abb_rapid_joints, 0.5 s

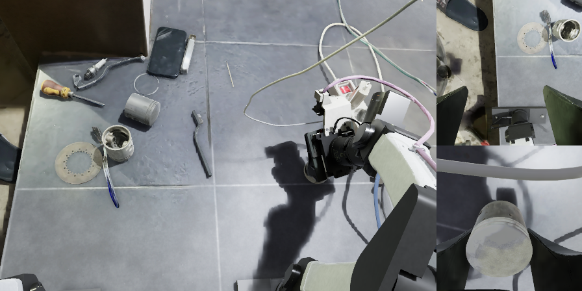R joints -26 85 46 -32 -16 -40, 260 -330 38, 41 11 -91, 28 -96 1, 57. L joints 12 85 109 -88 6 11, 272 275 303, 45 -2 -89, -1 -100 1, 87. Camera -3 -3 711, 42 -13 -90, -6 -99 12
T_ROB_R: MoveAbsJ [-26.4,84.7,45.8,-32.3,-16.4,-40.1], vmax, fine, tool0;
T_ROB_R: g_MoveTo 56.9;
T_ROB_L: MoveAbsJ [12.0,85.4,109.2,-87.6,6.1,10.6], vmax, fine, tool0;
T_ROB_L: g_MoveTo 87.0;

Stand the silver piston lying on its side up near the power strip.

T_ROB_R: MoveAbsJ [-26.4,84.7,46.3,-32.7,-16.5,-40.1], vmax, fine, tool0;
T_ROB_R: g_MoveTo 86.6;
